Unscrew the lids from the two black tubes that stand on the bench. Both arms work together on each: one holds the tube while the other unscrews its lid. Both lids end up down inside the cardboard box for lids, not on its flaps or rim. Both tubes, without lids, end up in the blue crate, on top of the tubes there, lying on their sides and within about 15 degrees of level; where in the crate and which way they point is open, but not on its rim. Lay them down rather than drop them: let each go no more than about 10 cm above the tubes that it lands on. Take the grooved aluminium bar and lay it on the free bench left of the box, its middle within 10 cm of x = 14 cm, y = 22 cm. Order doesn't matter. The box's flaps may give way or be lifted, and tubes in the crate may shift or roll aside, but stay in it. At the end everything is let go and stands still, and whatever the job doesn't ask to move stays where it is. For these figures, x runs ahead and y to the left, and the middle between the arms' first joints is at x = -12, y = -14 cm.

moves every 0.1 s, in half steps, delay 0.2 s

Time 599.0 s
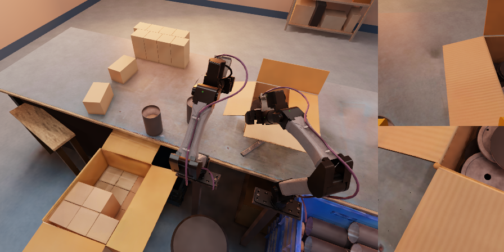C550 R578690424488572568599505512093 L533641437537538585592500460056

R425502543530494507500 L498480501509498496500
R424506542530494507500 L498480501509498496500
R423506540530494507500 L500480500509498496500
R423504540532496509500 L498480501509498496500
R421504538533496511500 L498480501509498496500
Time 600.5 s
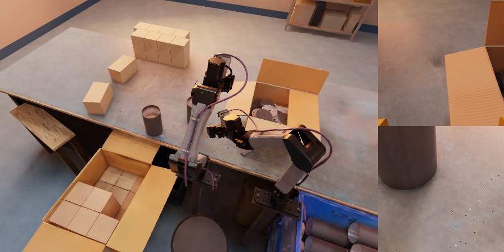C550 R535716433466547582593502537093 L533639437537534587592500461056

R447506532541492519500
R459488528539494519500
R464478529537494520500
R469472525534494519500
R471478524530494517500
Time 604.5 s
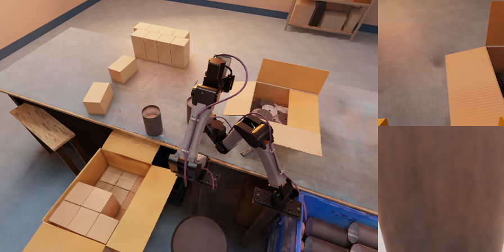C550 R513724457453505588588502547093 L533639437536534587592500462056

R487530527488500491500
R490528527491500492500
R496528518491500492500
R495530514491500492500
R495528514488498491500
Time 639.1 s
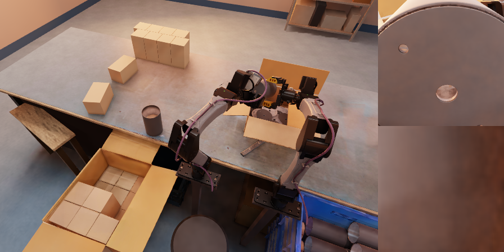C550 R590676453420521557487586450093 L573668442567546558566497425093

R512506509499508496490 L501486502
R512506509499508496490 L500486503
R512506509499508496490 L501486502
R512506509500506497490 L501486502
R512506509500506497490 L507484502505498496500
R512506509500506497490 L511484504508496497500
R512506509500506497490 L512482506508496497500
R512506509500506497490 L510482507506496495500
R509506508500506497490 L507482510505496494500
R506504508 L507482510505496494500
R505504506 L507482510505496494500
R504502505 L507482510505496494500
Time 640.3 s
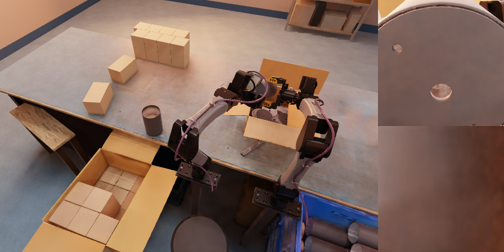C550 R591676453421522558487586450093 L573668442567547558567498425093

R504502505 L509482508505498494500
R504502505 L509482508505498494500
R504502505 L509482508505498494500
R504502505 L509482508505498494500
R504502505 L509482508505498494500
R504502505 L509482508505498494500
R504502505 L508484507506498495500
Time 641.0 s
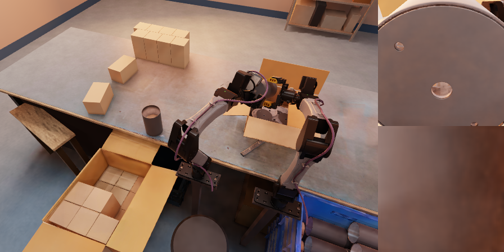C550 R591676453421522558487586450093 L573668442566546559567498426093

R502502503 L506488505
R501502502 L504492505
L502496503
R501504502 L502498503
R501504502
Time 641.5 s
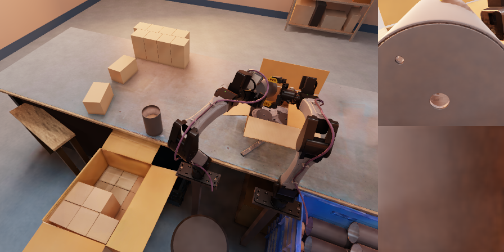C550 R591676454422522558487586451093 L574666442567543560568499426093

R501504502
R500504500
R500504500
R500504500
R500504500
R500504500
R500504500
R500504500 L501504502
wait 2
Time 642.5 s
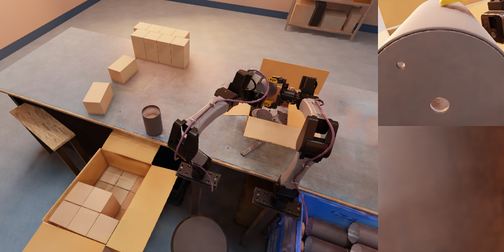C550 R591676454422522559487586451093 L574666443567543561568499427093

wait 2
L501504504497504500500
L503508510497506500500
L504508509497506500500
L504504505499506498500
L503498500500506497500
L502498499500506497500
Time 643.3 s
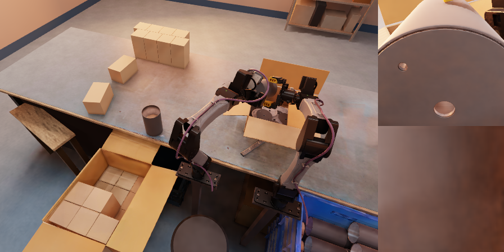C550 R591676454422522559487586451093 L575667444567544560568498426093

hold
hold
hold
hold
hold
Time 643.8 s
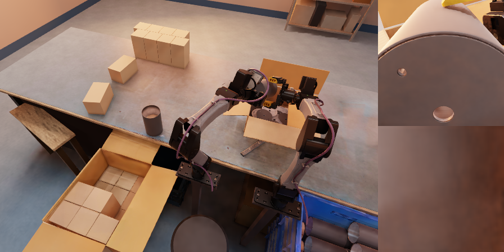C550 R591676454422522559487586451093 L575667444568543560567497426093

L500502497
L500502497
hold
hold
hold
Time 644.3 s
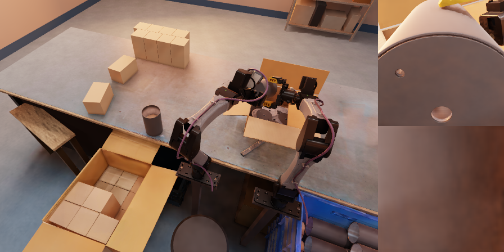C550 R591676454422522559487586451093 L575667444569543558566497425093

hold
L498504501
L501506504
L505508506
L510510510
L514514512
L513514510
L508510507
L505508504
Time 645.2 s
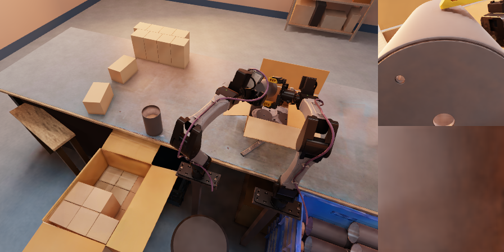C550 R591676454422522559487586451093 L576667445569543559566497425093

L504508502
L504508502
L504510502
L504510502
L504510502
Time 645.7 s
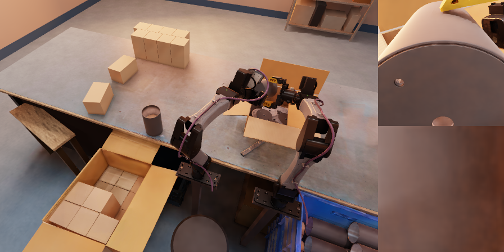C550 R591677454423522559487586451093 L576667446569542559566497425093

L504510502
L504510502
L504510502
L504510502
L503510500
L503510500
L500508500
L500508500
L500508500
L500508500
L500508500
L500508500
L500508500
L498508501
L498508501
L497508500
L497508500
L497508500497498502481
L497508500498500501481
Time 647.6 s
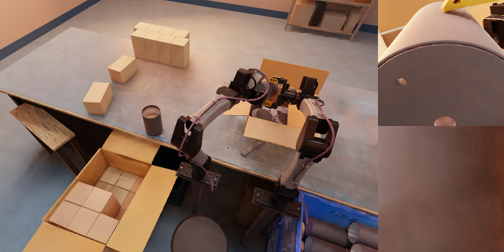C550 R592677454423522560487586451093 L577667446569542559566497425093

L497508500498498501486
L497508500498498501487
L497508500498500501487
L496508501
L497508500
L499508498
L499508498
L499508498
L499508498
L497508500
L497508500
L499508498
L499508498
L499506498
L497506500
L499506498
L499506498
L499506498493496498490
L499506498487492492490
L499506498480488487490
L497506500474484482490
L496506501467480475490
L496506501462476469490
L497506500455472463490
L499506498449468458490
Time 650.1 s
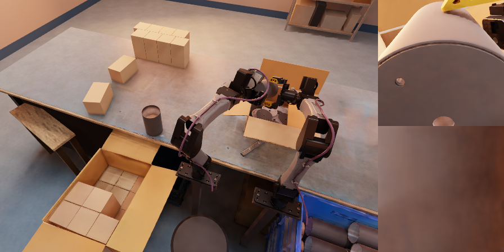C550 R592677454423522559486586450093 L577667446569542558566495425088

R500496500 L499506498445466453490
R500496500 L499504498441464451490
R498496501 L499504498438462446490
R498496501 L500504500439462448490
R498496501 L500504500440464450490
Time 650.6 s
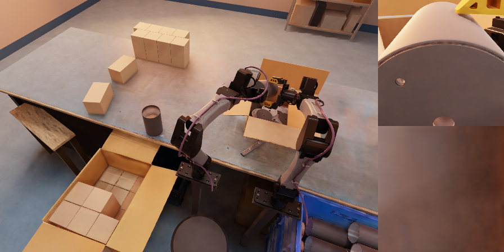C550 R592677454422522559486586450093 L576668446569542559572467439088

R498496501 L500504500440464450490
R498496501 L500504500437462445490
R498496501 L500504500433458443490
R498496501 L500504500432458441490
R498496501 L500504500430458440490
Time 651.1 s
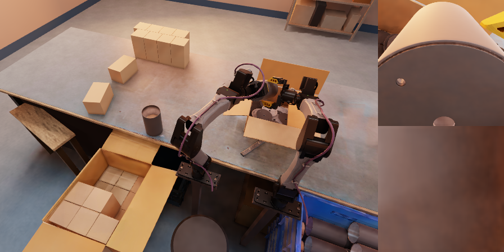C550 R592677454422522559486586450093 L576668446569541560567431471088

R498496501 L500504500430458440490
L500504500430456440490
L500504500430456440490
L502504499430456440490
L502504499433458440490
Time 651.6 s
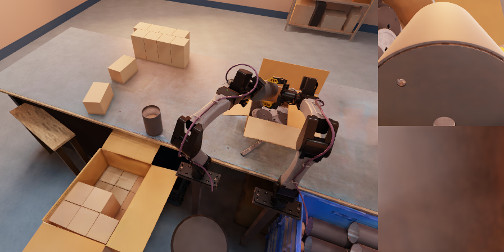C550 R592677454422522559486586450093 L576669446568541561544411511088

L502502499436460443490
L491496492453472457490
L482490483470482473490
L475486476481490484490
L471482471488494491490
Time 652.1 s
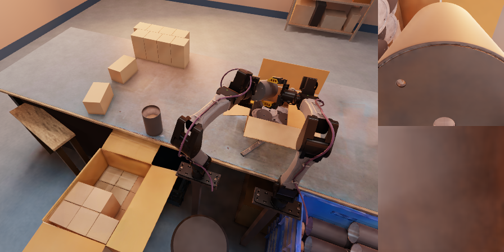C550 R592677454422522559486586450093 L576669445567541562510413548088

R505498504 L470482470492496493490
R512500506501506494490 L471482471494498495490
R517502510501510494490 L471482471
R521504512500512493490 L471482471
R524506512500514493490 L471480471
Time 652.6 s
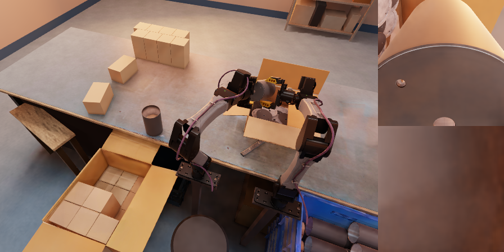C550 R589676453418519554487586450093 L573668442566542562505414551088

R525506514500514493490 L473480470
R527506513500514493490 L475480473
R527506513498514491490 L481478477
R527506513498516491490 L484476482
R528508514498516491490 L485474484
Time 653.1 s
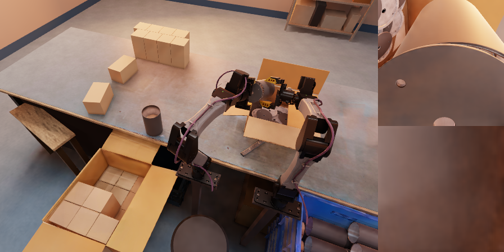C550 R588676452418519554487586450093 L571668440565544562506416553088

R528508514498516491490 L486472485502502493490
R528508514498516491490 L486472485502502493490
R528508514498516491490 L488472484502502493490
R528508514498516491490 L488472484504502495490
R525508514498516491490 L488472484504502495490
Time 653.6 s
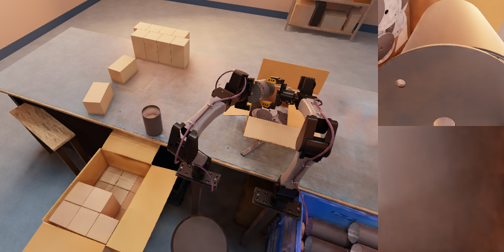C550 R588676452418519554487586450093 L570669440565544562506416554088

R521508515498514491490 L488472484504502495490
R518506511500512493490 L488472484504502495490
R517504510498510494490 L488472484504502495490
R517504510498510494490 L488472484504502495490
R517504510498510494490 L490474487504500495490
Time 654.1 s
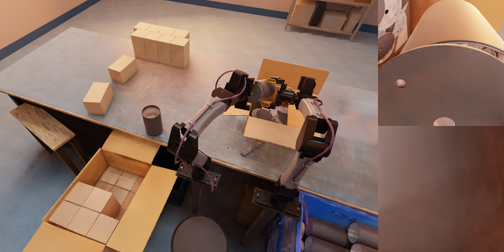C550 R589676453419520555487586450093 L570668440565544561506416554088

R517504510498510494490 L494478492
R517504510498510494490 L499486496
R517504510498510494490 L502488499
R516504508499510496490 L502488499
R511502504499506496490 L502488499
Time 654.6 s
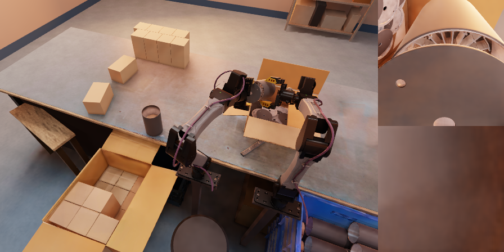C550 R590676453420521556487586450093 L569667438566543562506415553088

R504502502 L502486499
L502486499
L502486499
L503486500
L503486500
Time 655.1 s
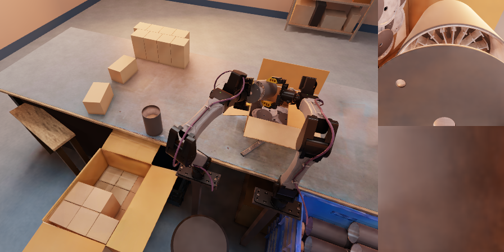C550 R591677454422522558487585450093 L569667438566543562506415553088

L501486502
L501486502
L503486500
L503486500
R519500489498508497490 L503486500
R539500479494514495490 L503486500
R561500462491522492490 L501486502
R576504451488526491490 L501488502
R575510447486526491490 L501494502
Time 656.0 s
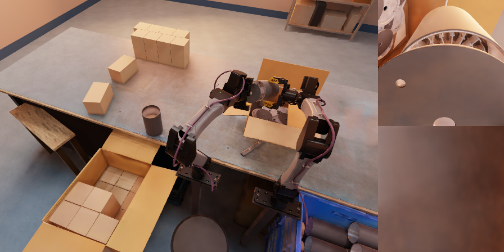C550 R596676452426525562486585450093 L569666438566542562505415553088

R570520443481526491490 L508502504501502504490
R566530441477526492490 L514508509500504507490
R565532440477524492490 L520514513501506512490
R564530435477524492490 L533530521501512522490
R563528434478524494490 L543542525501516529490
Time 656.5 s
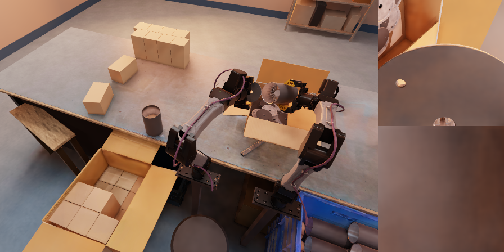C550 R612674442442534574483584448093 L569665439566542562505415552088

R561522435480524493490 L549546526502518533490
R558516434481522494490 L549550523503518535490
R557514433482522493490 L547550523505518536490
R556512434482520493490 L543550525506518538490
R553514431481520494490 L541552529506516538490
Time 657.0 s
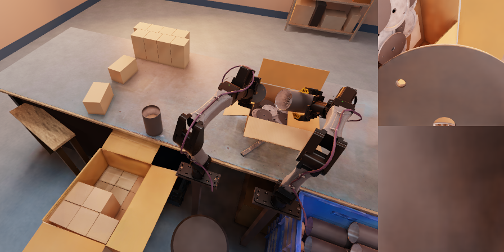C550 R626675431458545579480580443093 L577671443565552555522417552088

R552514429481520494490 L541558529507516540490
R550516430482520496490 L540560527507518540490
R548516427480520497490 L539562526507518540490
R546516428482518499490 L537564527507518540490
R544514428482518499490 L537564527507518540490
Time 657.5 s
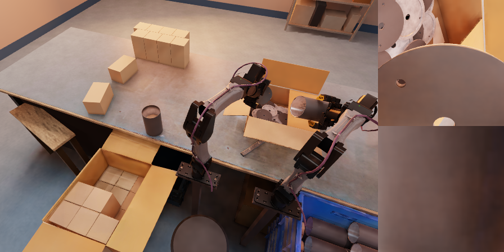C550 R641675417478556580476576440093 L588678448560563549544423546088

R542518426482518499490 L537568527505518541490
R538522424480516500490 L537570527505518541490
R537522425481516501490 L535570524505518541490
R536524424480516503490 L534574522505520541490
R534528422480514503490 L534576522507520542490
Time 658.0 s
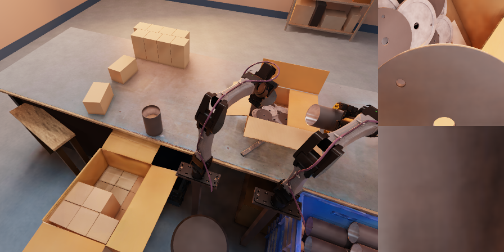C550 R653675402495564577472573437093 L597686454553572544562431538088

R533534423479514505490 L532578523507520542490
R532540422479512508490 L529582523507522542490
R530546423478512511490 L525586521505522544490
R531550425478510511490 L521586519504522542490
R530560423478510514490 L516588515504524542490
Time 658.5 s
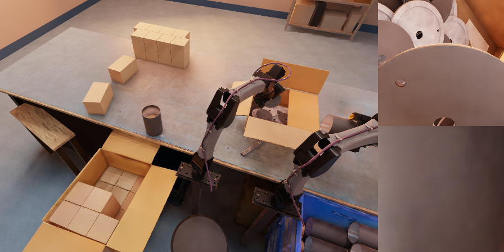C550 R661675388509570571470570435093 L605694458547578542575440528088

R529566421479508515490 L511590512503526540490
R526566421478508517490 L507592512501526542490
R522568422479506518490 L503590510499530538490
R519570421479506518490 L498592507496532535490
R516570421480506520490 L492590503494534532490
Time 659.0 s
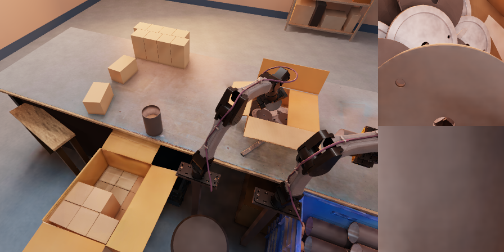C550 R669679372519578560467563430093 L611704463540584538587452515088

R512572419480504520490 L490580500492530526490
R508576420479504523490 L492570496490526520490
R504578422481502524490 L489562496490522517490
R502582422482502526490 L488554497491516514490
R499586421482500526490 L488548497491512514490
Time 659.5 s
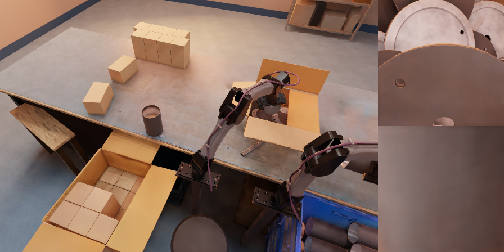C550 R675686355524584548463554424093 L612712464536588532592462500088

R496586421482500526490 L489546496491508512490
R496590421482500526490 L489546496491506512514
R496594421483498528490 L488546497491504512506
R496598421483498528490 L488546497491502512505
R494602422481498529490 L488532497494502512500
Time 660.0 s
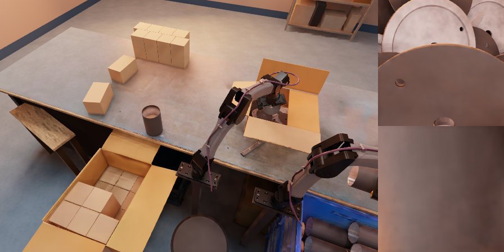C550 R677693340523590537460543419093 L612713464537588530593463495090

R493602423481496529490 L488516497498500511500
R490604426481496529490 L488502497501500512500
R488610424483496530490 L481480491507498512500
R487612425481496531490 L473456490512496513500
R486614428482496533490 L466438491518494514500
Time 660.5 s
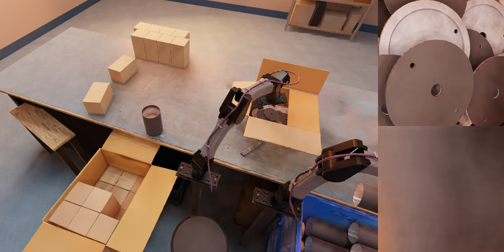C550 R681703323520595524459530414093 L613710464538587531592462495092

R487620432481494534490 L458414487523494511500
R490622436481494534490 L451400484524494509500
R492620439479494533490 L443400487524494509500
R496620448479494533490 L433416487521494512500
R500618453478494531490 L429430488519494516500
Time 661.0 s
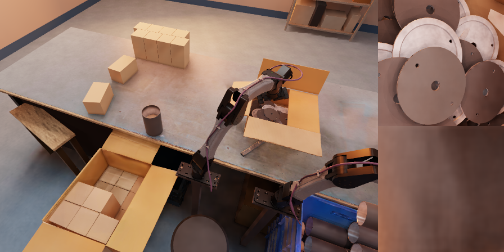C550 R686717311514598512460517410093 L608695463536583543593463493092

R502614459478494531490 L426440488518496517500
R501598467483496528490 L419446488516496518500
R498582477488498524490 L412452488514494519500
R496568485491498522490 L410460487513494520500
R491558492493498520490 L404466491512494523500
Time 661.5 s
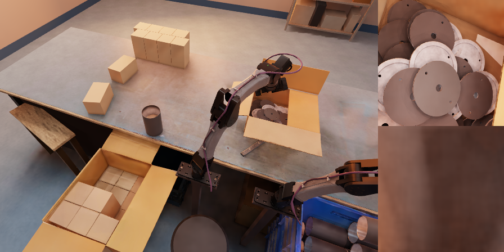C550 R691730303508600503462506408093 L599678461536577553592463490092

R485558494495500524490 L399470495512494523500
R479558495496500525490 L399474495512492523500
R474556499496500525514 L400474492511492522500
R468552501496500525500 L400474492511494522500
R467550502498500524500 L402476493511494522500
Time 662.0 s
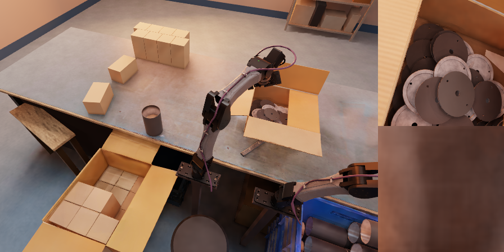C550 R695732302510600501462505407093 L585665459533572561594466490092

R459522508499500526500 L388472491514492522500
R446498515499500528500 L379466488515492524500
R436460525499500528500 L366460484517490522500
R423428534500500530500 L365456483518490524500
R423446530501502532500 L403482487511492522500
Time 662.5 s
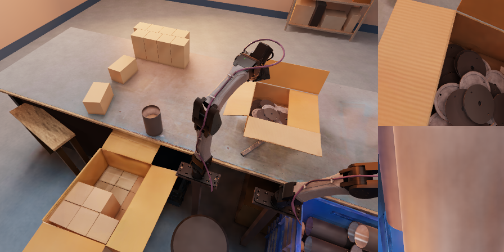C550 R697729301513599500463505407093 L569655457529566569595469490092

R427484522502504533500 L445508493503496520500
R428530516504504539500 L480534503495498521500
R429554515504504542500 L489546508491498522500
R435554513504504539500 L489542508491496519500
R438554511503504538500 L489540508491496519500
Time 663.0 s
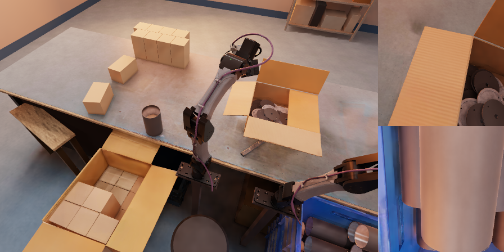C550 R695714304517599499465505407093 L555645454526559577595472490092

R441554511503504538500 L490540510492496516500
R441554511503504538500 L492540509492496516500
R441554511503504538500 L492538509492496516500
R441554511503504538500 L492538509492496516500
R443554510503504538500 L492538509492496516500
R446552510503504535500 L493538510492496516500
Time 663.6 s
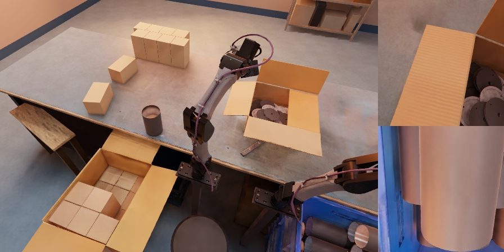C550 R694714304515599499465504407093 L555646454525560576596473490092

R450552510504504532500 L493538510492496516500
R452552509504504532500 L493536510494496515500
R452552509504504532500 L494534509494498512500
R452552509503504530500 L494532509494498512500
R452552509503504530500 L496528508496498511500
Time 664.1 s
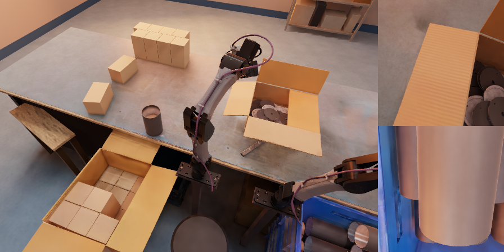C550 R694714304514599499464504407093 L555647454524561576596475491092

R452552509503504530500 L496524508496498511500
R453550507503504530500 L496524508494498509500
R454550509503504530500 L496524508494498509500
R460544507503504528500 L496524508494498509500
R466540508503504525500 L496524508494498509500
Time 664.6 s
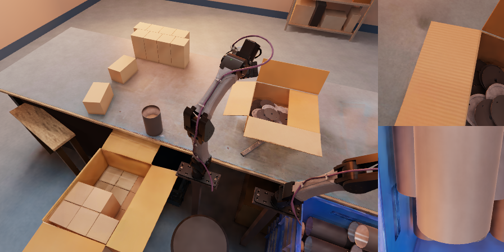C550 R692715304511599498464502407093 L555647454523561576596475490092

R466540508505504524500 L496524508496498508500
R468540507505504524500 L496522508496498508500
R468540507504504522500 L495518506498498507500
R469540508504504522500 L496512505499498506500
R470540507504504522500 L496512505499498506500
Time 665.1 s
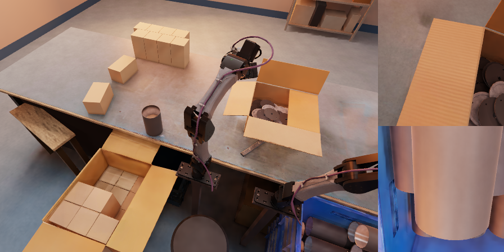C550 R692715304510599498464502407093 L555649455522563575597477491092

R470540507504504522500 L496510505
R470540507504504522500 L498510504
R464528519505492521500 L473496500504496505500
R459516533505482521500 L446480495508494507500
R458502541505472516500 L427466489512492506500
R460488547506464511500 L418450476518492507500
